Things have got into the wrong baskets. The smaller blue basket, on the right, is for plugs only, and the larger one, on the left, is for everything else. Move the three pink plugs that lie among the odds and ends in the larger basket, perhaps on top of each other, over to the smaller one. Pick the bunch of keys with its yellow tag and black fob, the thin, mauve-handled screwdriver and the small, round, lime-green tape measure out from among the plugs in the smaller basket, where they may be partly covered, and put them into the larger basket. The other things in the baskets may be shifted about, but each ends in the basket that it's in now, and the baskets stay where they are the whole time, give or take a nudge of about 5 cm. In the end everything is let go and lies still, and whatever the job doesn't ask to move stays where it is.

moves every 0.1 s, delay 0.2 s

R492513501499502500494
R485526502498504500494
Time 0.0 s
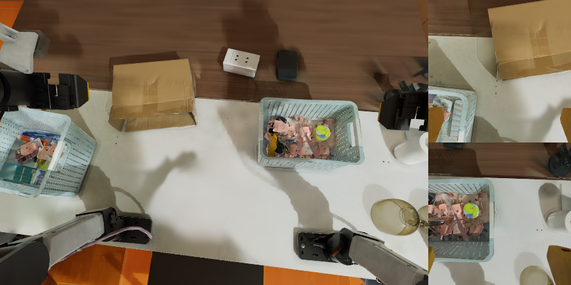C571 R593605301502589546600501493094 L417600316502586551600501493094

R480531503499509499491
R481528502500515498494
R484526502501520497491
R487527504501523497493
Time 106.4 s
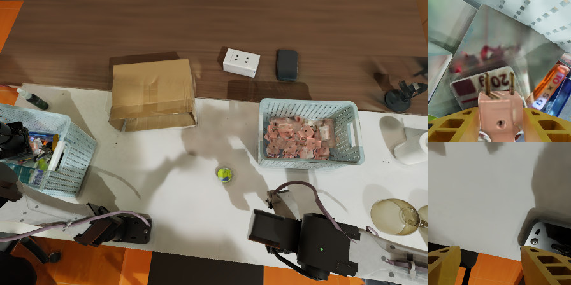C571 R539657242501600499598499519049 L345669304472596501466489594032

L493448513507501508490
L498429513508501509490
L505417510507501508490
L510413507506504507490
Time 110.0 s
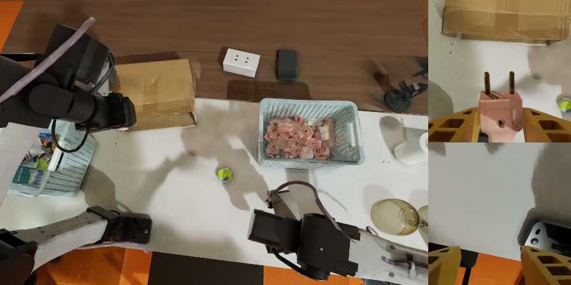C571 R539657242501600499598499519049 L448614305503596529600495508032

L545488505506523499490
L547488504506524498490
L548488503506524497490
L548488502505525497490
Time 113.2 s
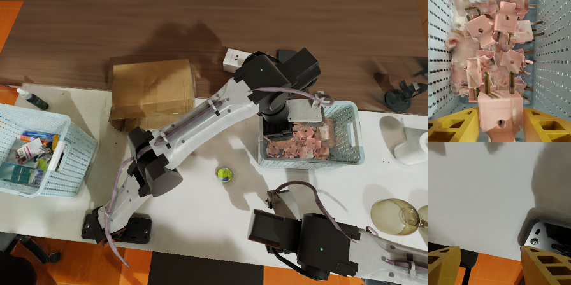C571 R539657242501600499598499519049 L543643308539592497496499400032

L515522490500503498490
L513518490500502498490
L510515489
L509511491
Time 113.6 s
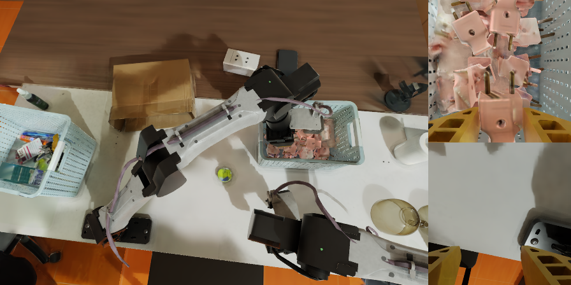C571 R539657242501600499598499519049 L546654307537593496494498400032

L509509492
L508507492
L508505493499501499490
L508505492
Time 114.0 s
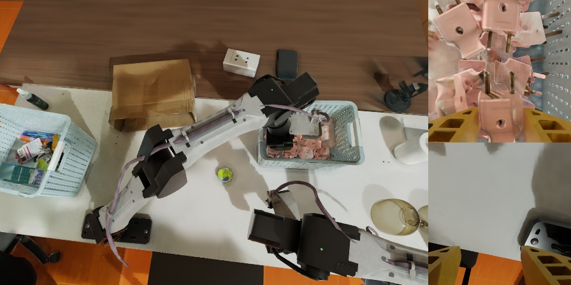C571 R539657242501600499598499519049 L547658307537593495493498400032

L508504493
L508504493
L509503494
L509505494
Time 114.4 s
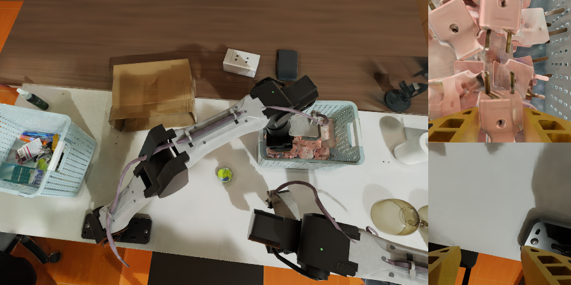C571 R539657242501600499598499519049 L547660307536593495493497400032

L508505494
L507505493
L506504492
L506504492
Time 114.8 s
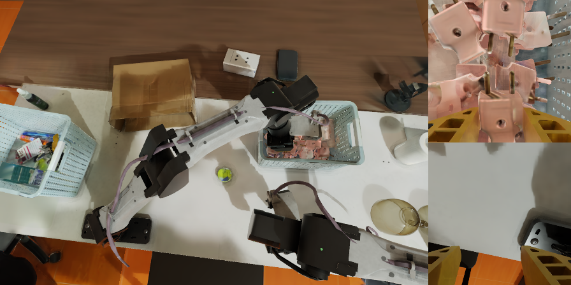C571 R539657242501600499598499519049 L548661307537593495493498400032

L506503492
L506503492
L505502493
L503501496
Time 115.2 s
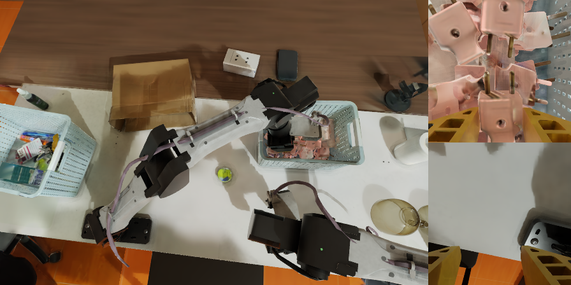C571 R539657242501600499598499519049 L549661306538593495493498400032

L502501499
hold
hold
hold
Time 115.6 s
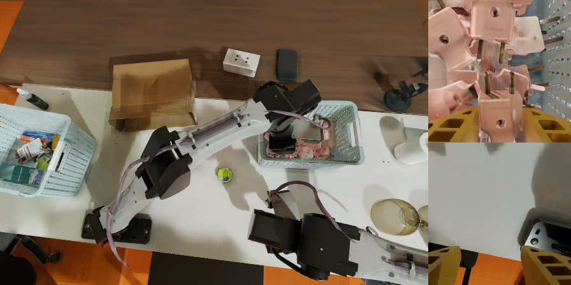C571 R539657242501600499598499519049 L549662305537593494492497400032

L501498501
L500498501
L500498501501499499514
L500498500500499499512
L498498499500500500510
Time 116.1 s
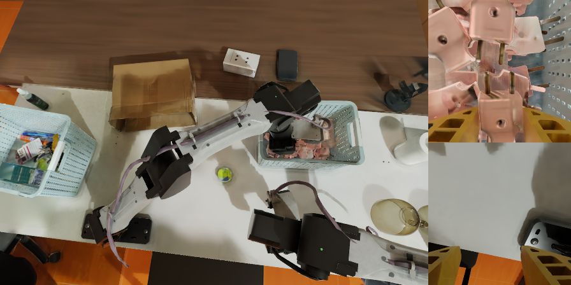C571 R539657242501600499598499519049 L550662305538592494492497400033

L499495500
L499496500
L499495500
L497482501501500499500
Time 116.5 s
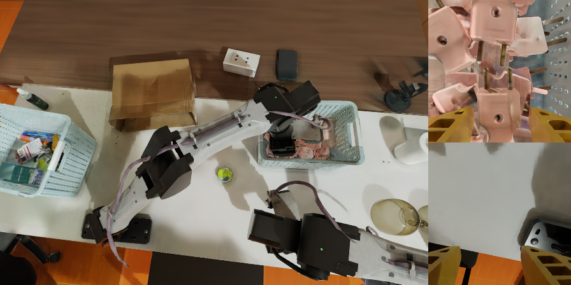C571 R539657242501600499598499519049 L550663305538592494493497400043

L497467503502500497500
L497453506503500495500
L502439509506500491500
L494429508506500491500
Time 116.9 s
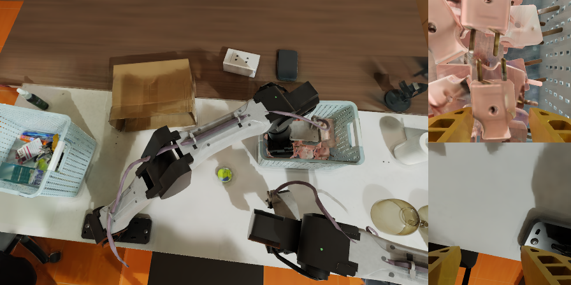C571 R539657242501600499598499519049 L548661304535593492493495400043

L485423508505500493500
L477426506504500494500
L476435504505500493500
L472449499503498496500
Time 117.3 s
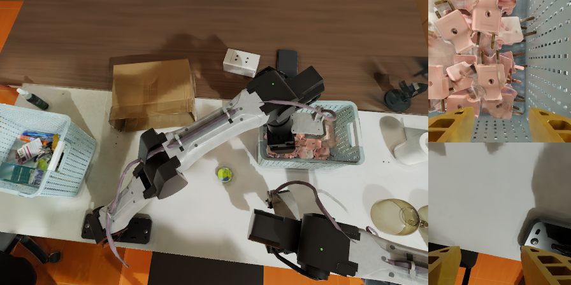C571 R539657242501600499598499519049 L544643304537593494494496400043

L470456494501496500500
L470470492500488502500
L473481493501481502500
L473488493502476503500
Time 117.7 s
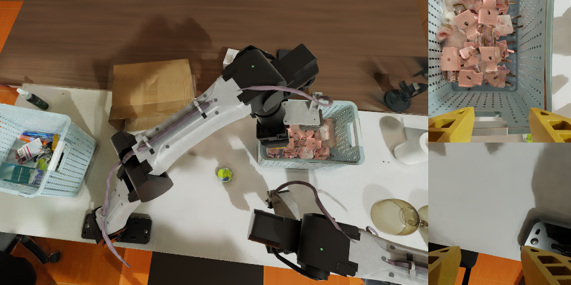C571 R539657242501600499598499519049 L535631301537593494496495400043

L473491493503473503500
L476497492503472503500
L476500491502471504500
L477503492502470504505
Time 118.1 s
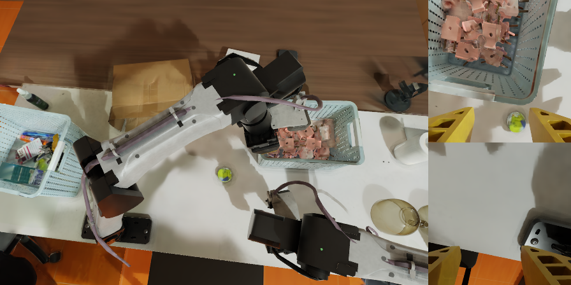C571 R539657242501600499598499519049 L527631298534594503520496402043

L479504493502470503505
L480505494503470502505
L481506494503470502500
L481506495502470502500
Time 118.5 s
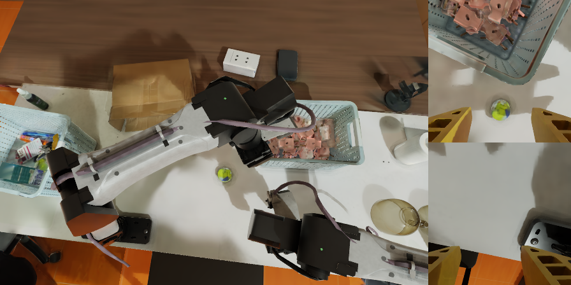C571 R539657242501600499598499519049 L520635293527596510545496411048

L481506495502470502500
L482507495502469501500
L482507495502469501500
L482507495502470501500
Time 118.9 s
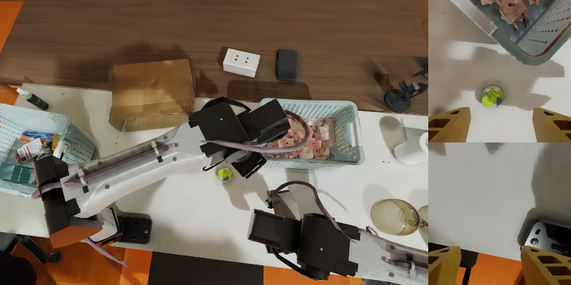C571 R539657242501600499598499519049 L514640289518597515567498426049

L483508496502470501500
L483509495502470500505
L484509495502470500505
L484513496502472500505
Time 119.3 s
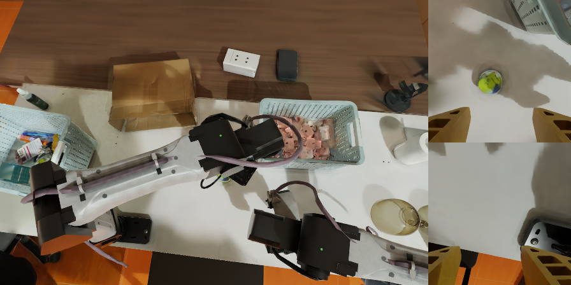C571 R539657242501600499598499519049 L508645285510598516585500448052

L486516498502476499500
L488513500503481499500
L492511502504488500500
L496508504504493499500
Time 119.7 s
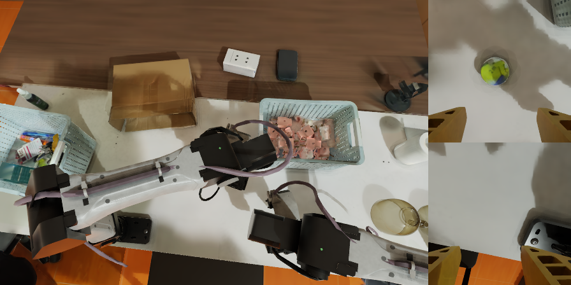C571 R539657242501600499598499519049 L503652282504599516595501469056

L498507505504496500500
L497506506504498500500
L498506506504499500500
L497507506504499501500
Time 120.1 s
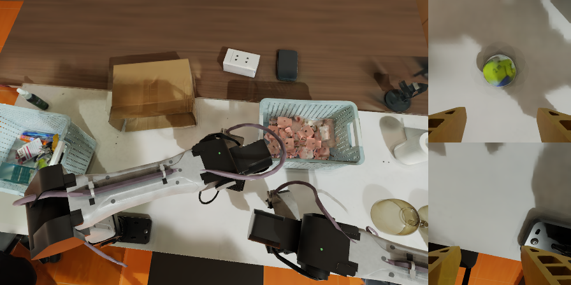C571 R539657242501600499598499519049 L503656281504599516597501474056

L497506506504499501500
L497506506504499501500
L497506506504499501500
L498503507504499501500
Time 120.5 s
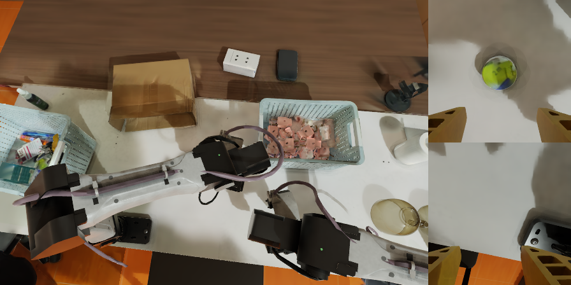C571 R539657242501600499598499519049 L502659281504599516597500474056

L498501507504499501500
L499500507504499501500
L498500507504499501500
L498500507504499501500
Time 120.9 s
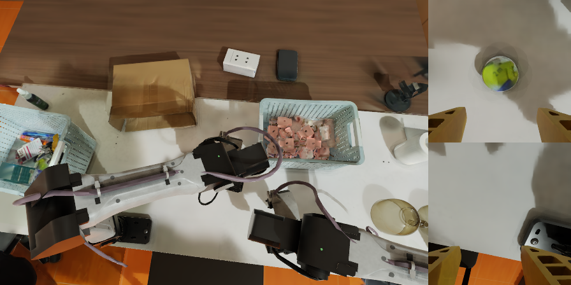C571 R539657242501600499598499519049 L502660281504599516597500474056

L498500507504499502500
L499499505503499501500
L499500504
L500500502
hold
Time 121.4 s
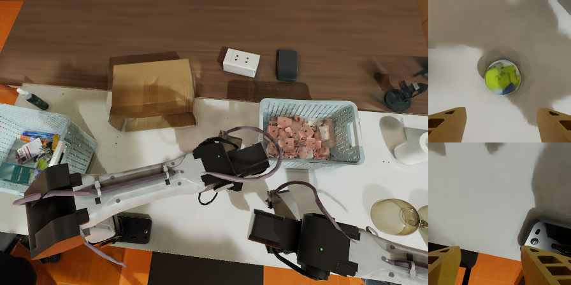C571 R539657242501600499598499519049 L502660283503598519597502475056

hold
hold
hold
L504511504498499501500
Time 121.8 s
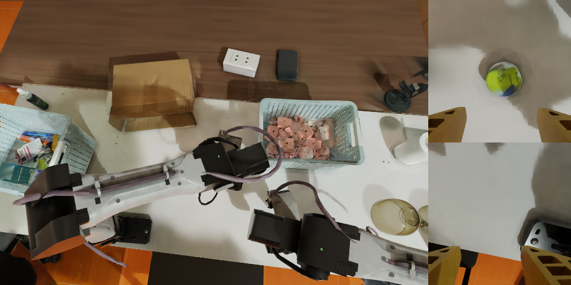C571 R539657242501600499598499519049 L502659283503598519597502475056

L506522508496498501500
L505522506495498501500
L501523504494498501500
L501521502494499501500
L498524500494499502500
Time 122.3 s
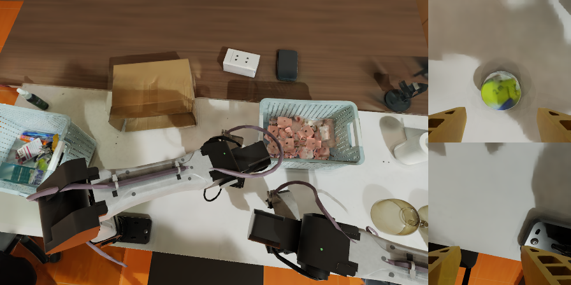C571 R539657242501600499598499519049 L504665285502598518597502477056

L496521499494499503500
L497518498495500502500
L499515499496500501500
L498516498497500501500
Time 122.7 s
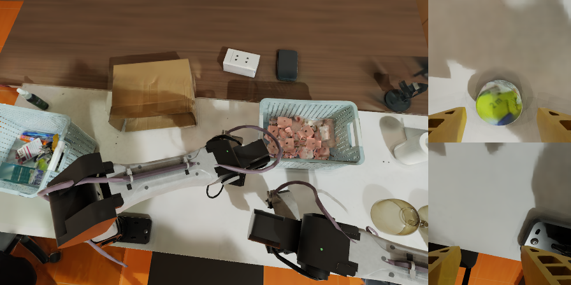C571 R539657242501600499598499519049 L504670286501599515598502479056

L497516498497501501500
L496513498497501502500
L496513498497501502500
L497514499497500501500
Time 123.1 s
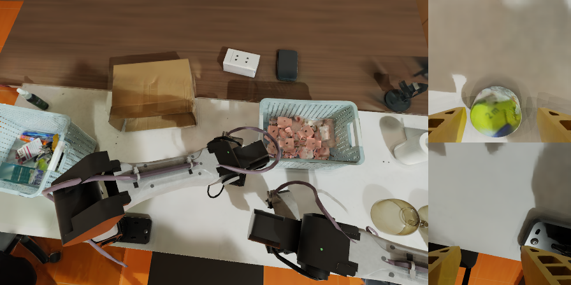C571 R539657242501600499598499519049 L504673286501599515598502479056

L497513499497500501500
L496511499497500502500
L496508499497500502500
L497507499497500501500
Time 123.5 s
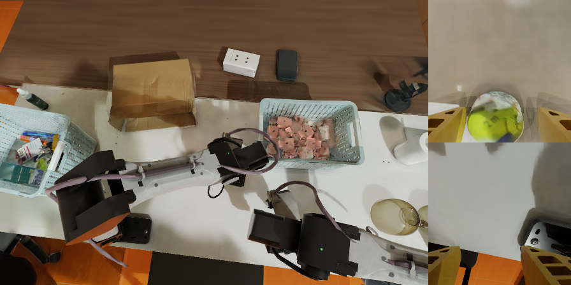C571 R539657242501600499598499519049 L504675286501599515598502479056

L497506499497501501500
L497506499497501501500
L497505498
L498503498
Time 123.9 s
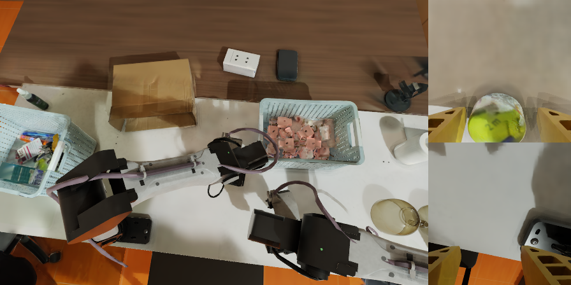C571 R539657242501600499598499519049 L504676286501599514598502479056

hold
hold
hold
hold
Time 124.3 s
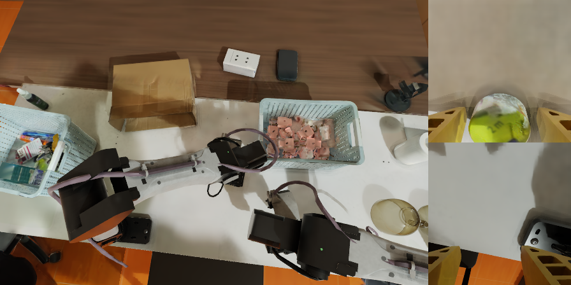C571 R539657242501600499598499519049 L503677286501599512598502478056

L500500500500499500460
L500500500500499500460
L500500500500499500465
L500500500500499500472
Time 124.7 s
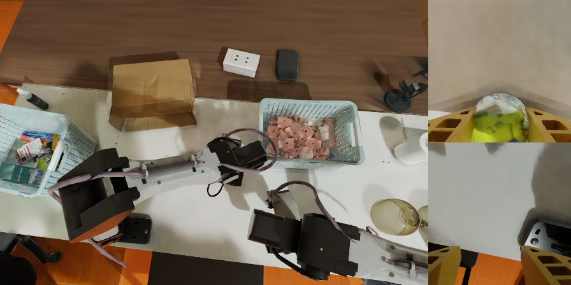C571 R539657242501600499598499519049 L503677286501599512597502478029

L500500500500499500472
L500500500500500500472
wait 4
L503487500501500499490
L507475500502500497490
L512462502503500495490
L518451503504500492490
